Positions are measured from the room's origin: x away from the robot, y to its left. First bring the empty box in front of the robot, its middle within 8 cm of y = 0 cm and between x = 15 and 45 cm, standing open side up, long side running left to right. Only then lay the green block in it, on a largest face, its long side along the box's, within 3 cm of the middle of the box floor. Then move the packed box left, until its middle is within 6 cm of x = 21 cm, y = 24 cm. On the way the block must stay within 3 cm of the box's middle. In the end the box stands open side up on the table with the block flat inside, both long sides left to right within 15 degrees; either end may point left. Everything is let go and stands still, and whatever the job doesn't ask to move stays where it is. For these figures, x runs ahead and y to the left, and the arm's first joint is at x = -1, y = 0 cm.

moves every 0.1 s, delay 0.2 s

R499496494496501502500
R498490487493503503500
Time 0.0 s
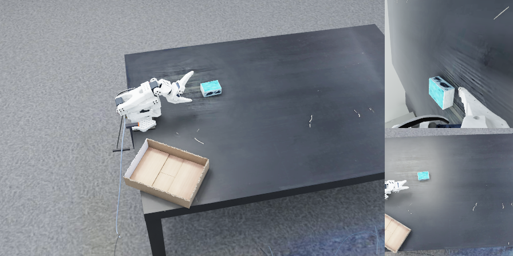C550 R501749493577560524445580475115

R495491473482504508483
R492493461473503513483
R490495454468498519473
R490497451468491523481
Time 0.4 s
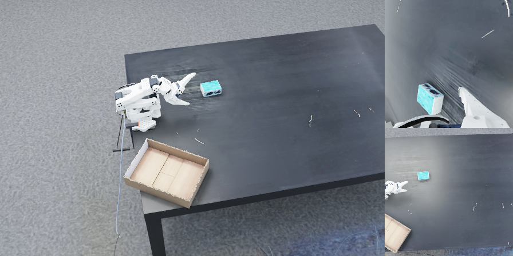C550 R499748485569571510437566460106

R489498450474486528473
R488498450482482530482
R489499451492482528474
R489500452501483525482
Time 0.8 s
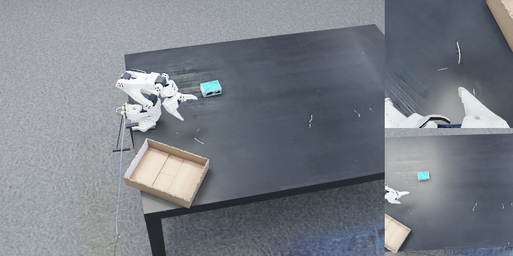C550 R494748465539591485434516427074

R490502454507485520477
R491503457510486515485
R494502469508491509487
R497501480505496504493
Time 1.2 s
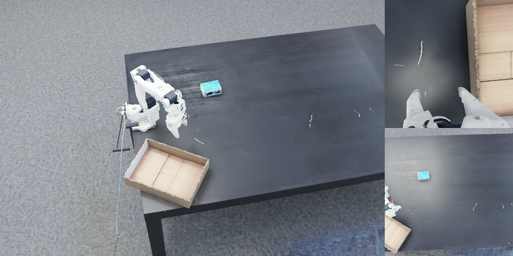C550 R489749447508600495456499410045

R498500489502498501500
R499499495
R500498497
R500498496
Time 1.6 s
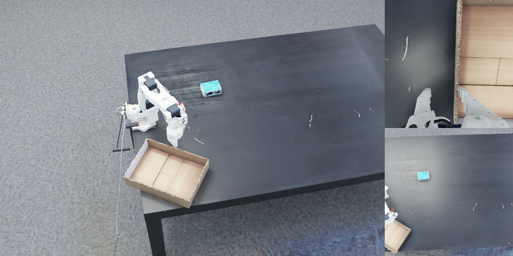C550 R488749440501600503463503407036

R500498496
R501499497
hold
hold
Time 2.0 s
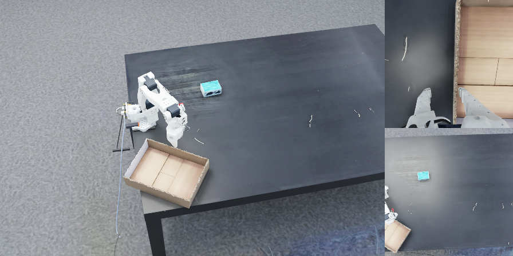C550 R488749440501600503462503407036

R500502499
R500506499
R500514499
R499521501
R499522502
R499520501
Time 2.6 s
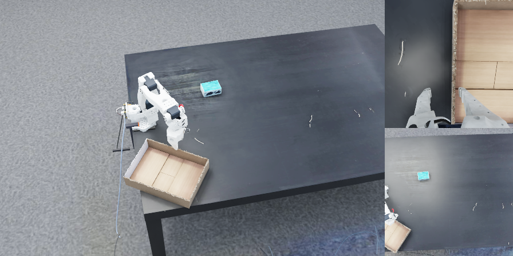C550 R489752439503600500462501408036

R500513503501500500483
R501508505501500500483
R502504506500500500471
R502501506500499500479
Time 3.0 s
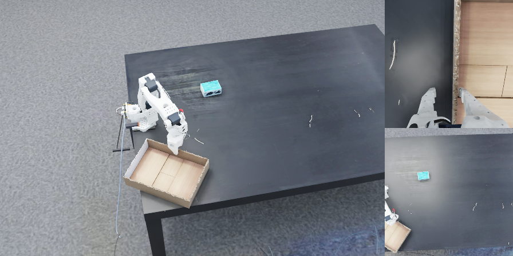C550 R488759439502600501462502408025

R502501504500500500491
R502501502
R502495502
R502489502
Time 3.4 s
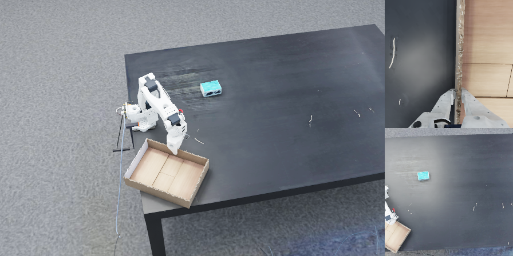C550 R488760440501600503461503408004

R502487502
R502488501
R503491499497500498497
R504495498497500498497
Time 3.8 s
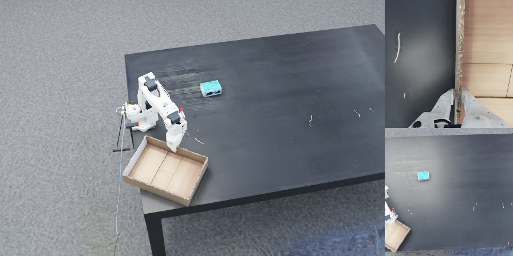C550 R487757442499600506461505408004

R503497499
R503497500
R503497499
R503497499
R502498499
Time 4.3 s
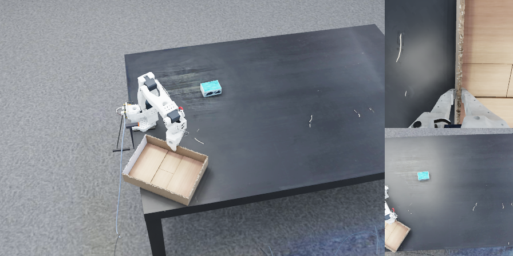C550 R487756441500600505461505408004

R502498500
hold
hold
hold
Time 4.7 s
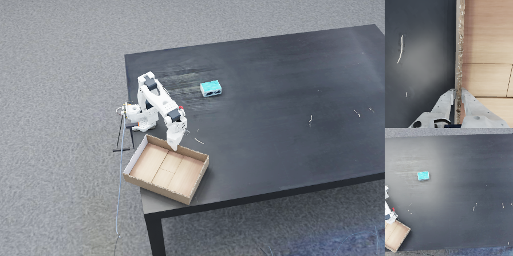C550 R488756441500600504461504408004

hold
R503500503
R506500506
R512500512
R517501518
R520502522
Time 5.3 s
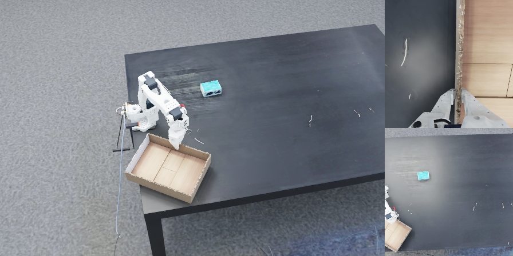C550 R490755443501600503461503408004

R521502523
R522502524
R521503524502500502497
R523502522501505502497
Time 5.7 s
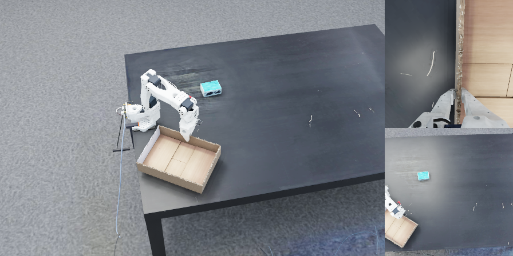C550 R499755452500600502461502408004

R522502523501509502497
R521502523501512502497
R522502523501515502497
R521503523501517502497
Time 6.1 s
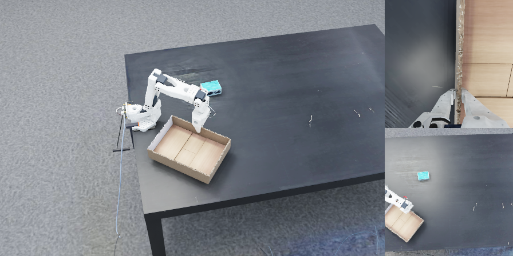C550 R508755460500600502453502412004

R521503523500516501497
R520502522500516501497
R520502521501517501497
R515503516501517500497
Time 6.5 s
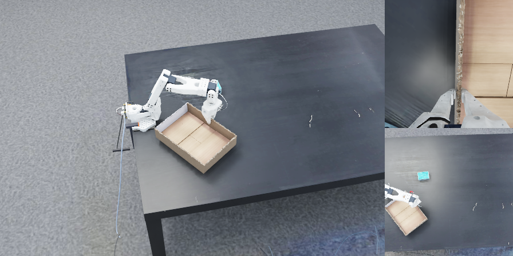C550 R519755470501600501430501429004

R509504511501516499497
R502504505501517501497
R499503502501517502497
R499503500501517502497
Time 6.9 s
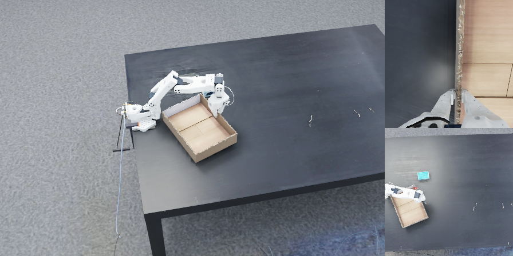C550 R525755476503600501415503447004

R498503501501517502497
R498505500501514503497
R498507500501511503497
R498512500501507504497
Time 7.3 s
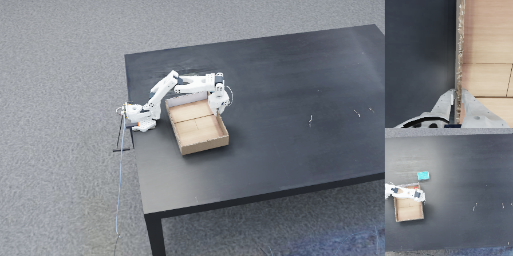C550 R525755476504600501403504475004

R497516501500503504497
R497516501500501503497
R496513501500500504497
R497508500500500503518
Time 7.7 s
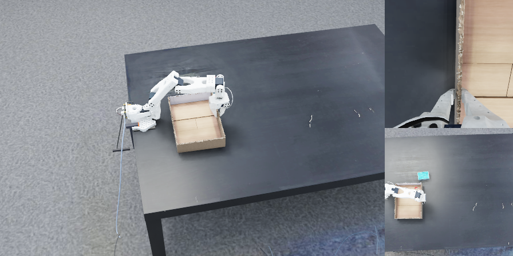C550 R526757476504600501401504484004

R496506500500500502518
R493505499500500502525
R490504499500500502515
R492504499500500502508
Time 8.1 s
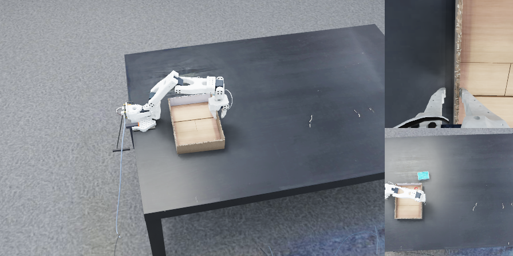C550 R525759476502600501401502484017

R496505499
R497504499
R497504499
R498504499
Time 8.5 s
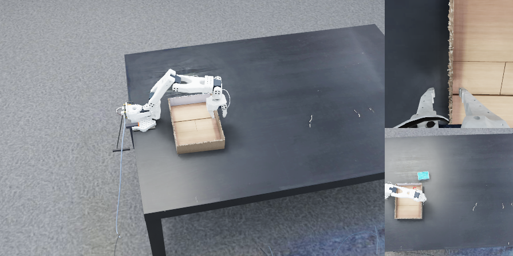C550 R523759476502600501401502484031

R497505499
R498504499
R499502499
hold
hold
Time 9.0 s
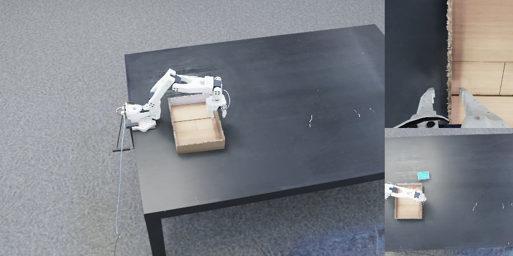C550 R523760476501600501401502484031

R500493500
R500487500
R500476501500499496500
R501466502499498492500
R501472510499487492506
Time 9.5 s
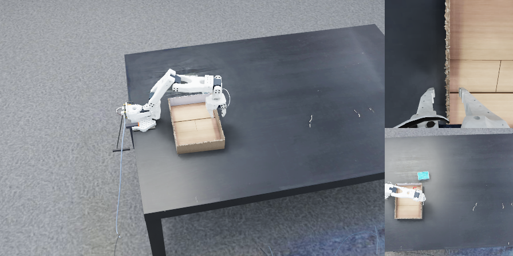C550 R522757476500600501401500484031

R501484517498477494506
R499494529497465497513
R498498536496457499510
R499499539496454497515
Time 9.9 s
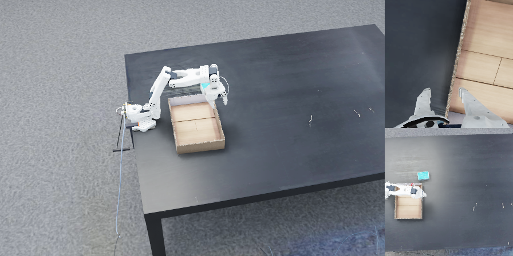C550 R523748481511599501409510461038

R499499539496453496511
R500502540496453496515
R501503540496453495511
R500504537496456494514
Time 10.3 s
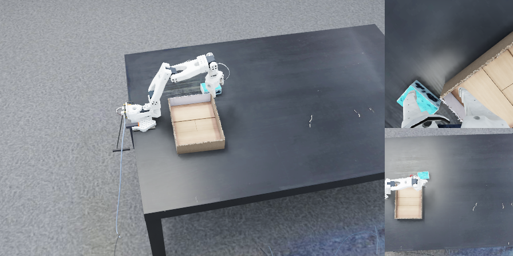C550 R523747497514599504456509411055

R498504533496460494509
R499503523498473495508
R500501515499484496500
R501500508500492497500
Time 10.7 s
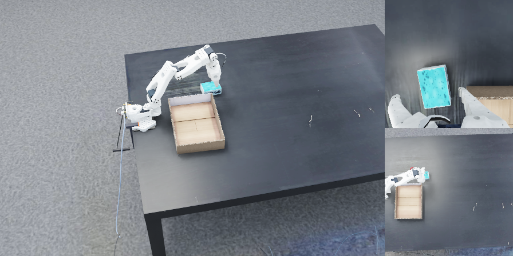C550 R522749511518598508516505401070

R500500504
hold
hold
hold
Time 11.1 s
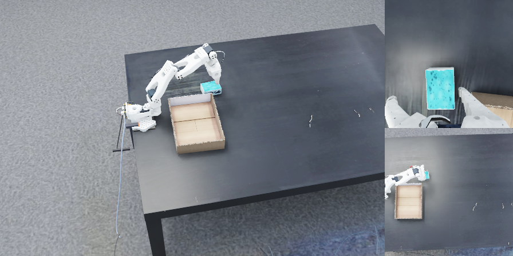C550 R523749514520597510526504404073

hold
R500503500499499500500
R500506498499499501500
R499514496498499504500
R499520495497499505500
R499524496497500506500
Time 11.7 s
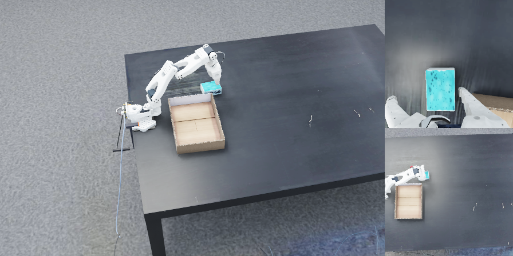C550 R523750514520597510528504404073

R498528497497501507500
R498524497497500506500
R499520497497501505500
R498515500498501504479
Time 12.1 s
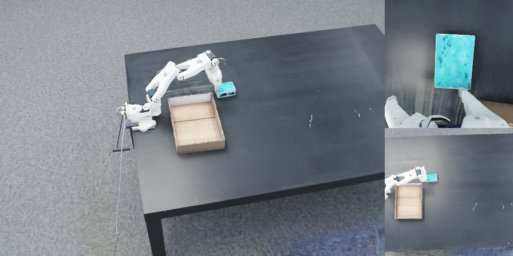C550 R523759514514599507529502404073

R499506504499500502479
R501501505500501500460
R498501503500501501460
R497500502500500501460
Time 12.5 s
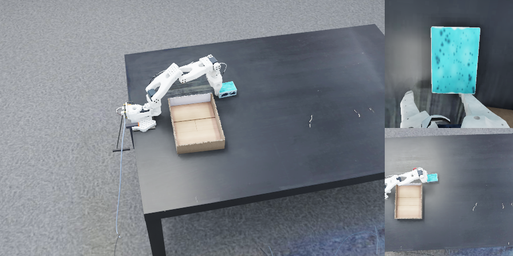C550 R522764514510599505530501404050

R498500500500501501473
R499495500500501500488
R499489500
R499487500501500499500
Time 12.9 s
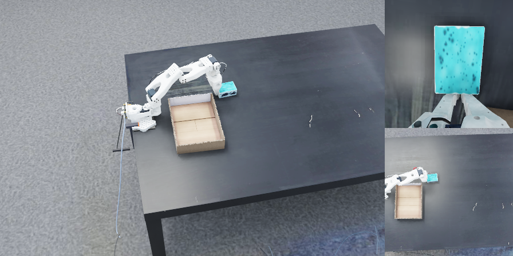C550 R522764515510599505530502404000

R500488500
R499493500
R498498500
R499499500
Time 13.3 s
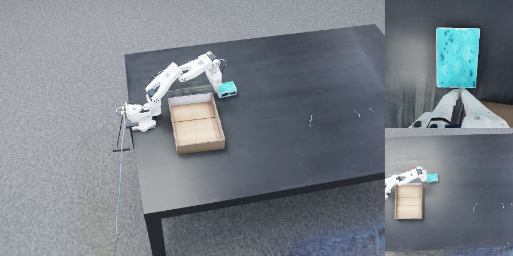C550 R522761515511599505530502404000

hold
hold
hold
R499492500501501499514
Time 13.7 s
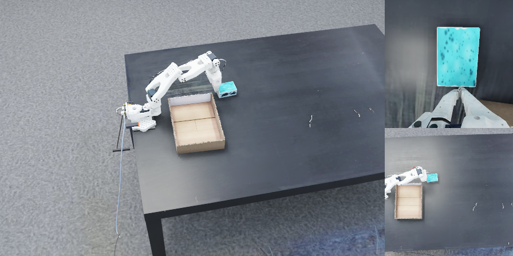C550 R522760515511599505530502405000

R500485500502501497506
R505485497503501495524
R509489494502501494521
R518494489503502492540
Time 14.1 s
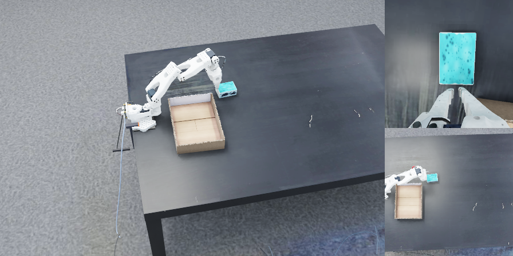C550 R523756515515599508529503404009

R526498486504502489538
R521500487502502491538
R513500492501502494522
R506501495501501498510
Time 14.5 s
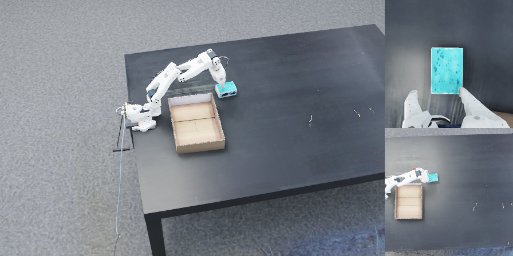C550 R529753513526596512529504404057

R503501496
R501502497
R501503497
R501502497
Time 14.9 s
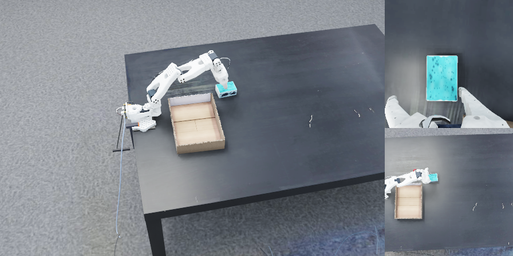C550 R531753512530594513529504404073

R502501497
R501500498
hold
hold
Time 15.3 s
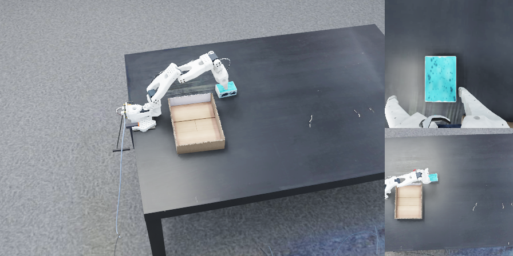C550 R531753511530594512528504404073

hold
R501504499
R501507498499500501500
R500514497498499503505
R500520497498499503505
R500521498499500503500
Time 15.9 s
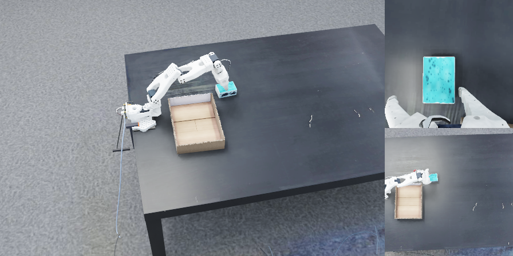C550 R532755511530595512528503404073

R499520500498500504500
R499514502499500503482
R499507504500500501482
R499501506501500500460
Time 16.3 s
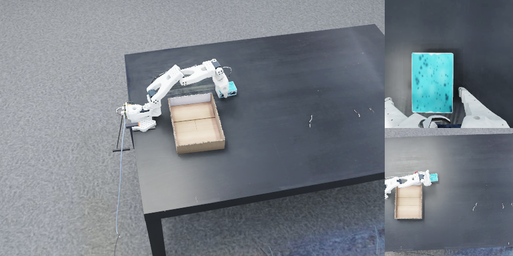C550 R531764510524597510529502404074

R498501507501499500460
R499500505500499500460
R499500503500500500460
R499500503500500500460
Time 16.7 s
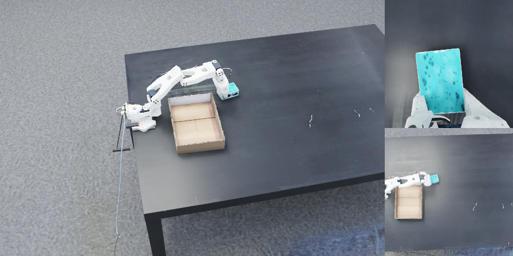C550 R532764510524596510529502404041

R499499502500500500460
R499499502
R498495502
R499489502501500499490
R499487502
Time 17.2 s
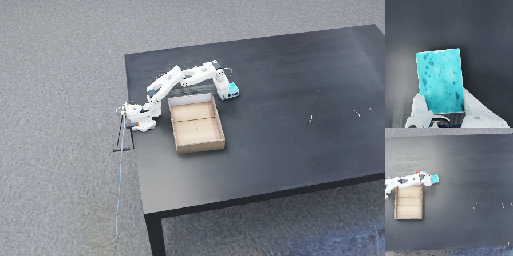C550 R532764510524597510528502404041

R500486502501500498490
R501491502
R500495502
R500497502
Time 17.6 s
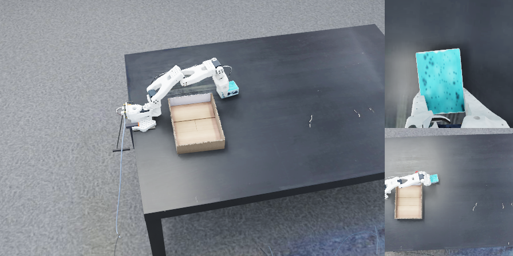C550 R531762510524597509528502404041

R500497502
R499498502
R500498502
R500498501
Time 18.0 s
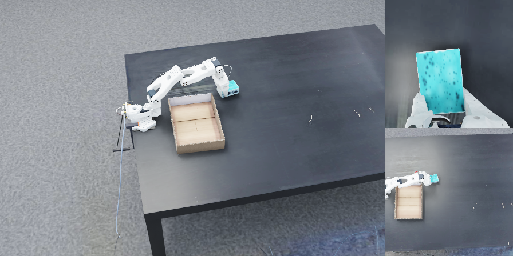C550 R531761510525596510528503404041

hold
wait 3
R498493498501502500490
R497487497501505501490
R490474488503516503490
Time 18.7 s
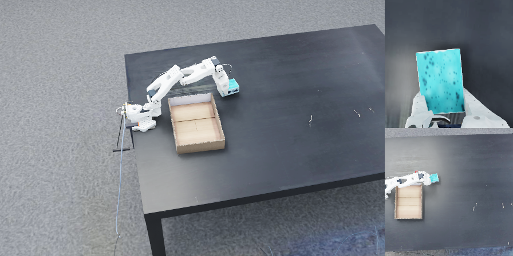C550 R531760511526596510528503404041

R484466480505527506490
R477474473506535507490
R475487467506541508490
R473495465505542508490
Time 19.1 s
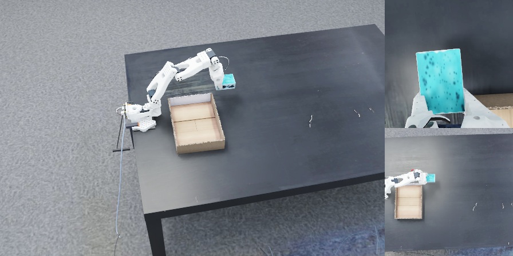C550 R525749507523597509500509400041

R473499466505542507490
R473501466504543507490
R473500467504543507490
R473504467503542506490
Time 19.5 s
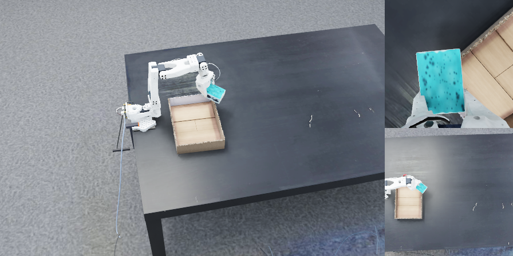C550 R514747493514599503439511422040

R472509467503542507490
R478519474502533506490
R484526481501525504490
R491528489501514502490
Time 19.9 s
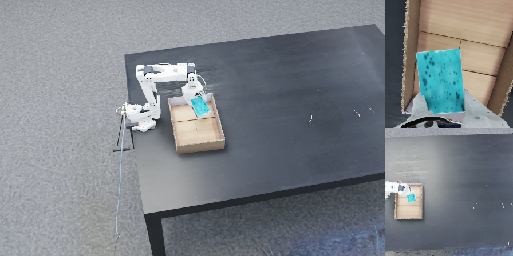C550 R503749480506600501404506472040

R496527495500505500490
R498521498
R498514498
R497507498500502502514
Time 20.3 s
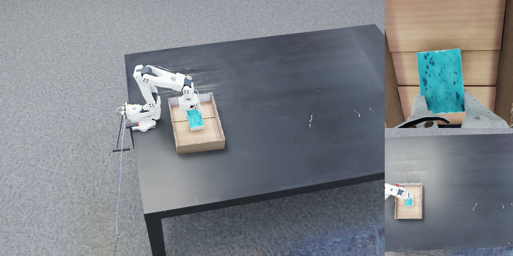C550 R500759476506600500401506488040

R496504498500501502514
R493504498500501502525
R492502497500501500517
R494501498500501500509
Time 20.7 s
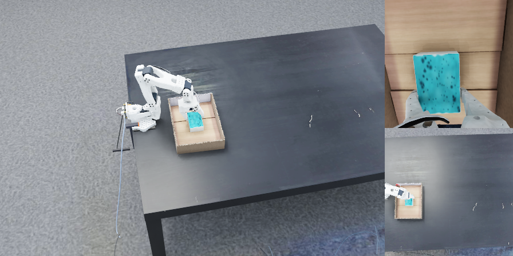C550 R500762476505600501401505489050

R499500498
hold
hold
hold
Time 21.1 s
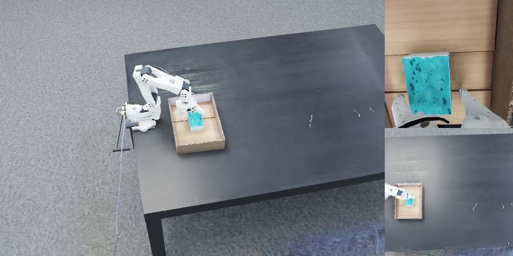C550 R497762476504600501401504490066

hold
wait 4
R500493500
R500486500
R500473498500503500500
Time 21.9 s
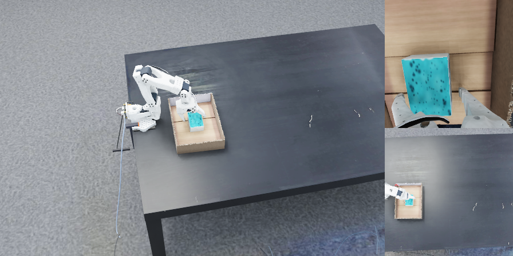C550 R497762476503600501400503491066

R503461495500506499500
R507468486500519499494
R510479478501531499494
R510491470502540501488
